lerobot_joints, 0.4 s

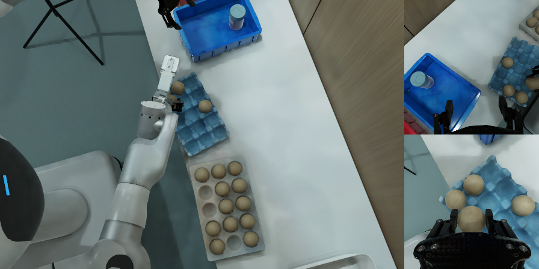R joints 74 -5 -93 -57 81 50 -3, 486 193 102, 24 44 -86, 88 -48 0, 39. L joints -59 54 40 -64 -17 42 -70, 582 363 262, 46 -45 -77, -71 -71 0, 71. Camera 470 -191 1230, 7 22 -97, 96 -29 0
{"right_j1.pos": 74.1, "right_j2.pos": -4.8, "right_j3.pos": -93.4, "right_j4.pos": -56.7, "right_j5.pos": 81.1, "right_j6.pos": 49.9, "right_j7.pos": -3.0, "right_grip.pos": 55, "left_j1.pos": -58.9, "left_j2.pos": 54.2, "left_j3.pos": 39.8, "left_j4.pos": -63.6, "left_j5.pos": -17.0, "left_j6.pos": 41.6, "left_j7.pos": -69.9, "left_grip.pos": 100}

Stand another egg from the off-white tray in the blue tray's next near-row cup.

{"right_j1.pos": 70.7, "right_j2.pos": -7.1, "right_j3.pos": -96.9, "right_j4.pos": -51.2, "right_j5.pos": 78.1, "right_j6.pos": 45.3, "right_j7.pos": 0.2, "right_grip.pos": 47, "left_j1.pos": -58.9, "left_j2.pos": 54.2, "left_j3.pos": 39.8, "left_j4.pos": -63.6, "left_j5.pos": -17.0, "left_j6.pos": 41.6, "left_j7.pos": -69.9, "left_grip.pos": 100}
